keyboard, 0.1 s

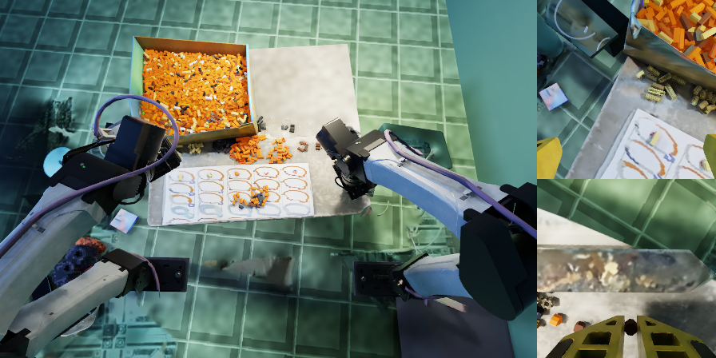R 211 690 178, 27 96 10, 41 -2 -91, 7. L -286 595 193, -28 86 43, 84 0 54, 94. Camera 725, -1 97 25, 100 1 0

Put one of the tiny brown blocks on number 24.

R> x5
